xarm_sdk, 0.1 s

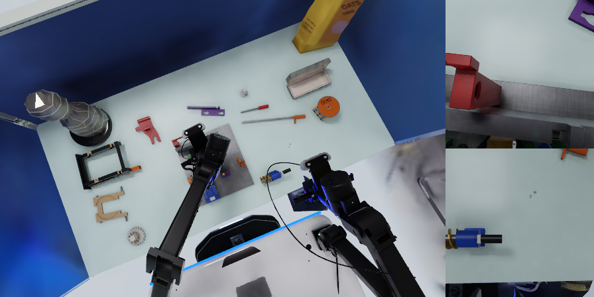R 221 -282 194, 47 -1 -88, -1 -100 0, 21. L 452 -19 53, 52 6 -85, 11 -99 0, 16. Camera 284 -35 968, 14 -6 -99, -37 -93 0
right.set_servo_cartesian([221.3, -282.1, 194.2, 179.7, -28.3, -0.5])
right.set_gripper_position(207)
left.set_servo_cartesian([452.0, -18.8, 52.7, -179.7, -31.9, 6.4])
left.set_gripper_position(154)

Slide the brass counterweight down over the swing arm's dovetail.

right.set_servo_cartesian([221.4, -282.1, 194.3, 179.7, -28.2, -0.5])
right.set_gripper_position(203)
left.set_servo_cartesian([449.3, -18.4, 47.1, -179.8, -30.5, 6.2])
left.set_gripper_position(0)
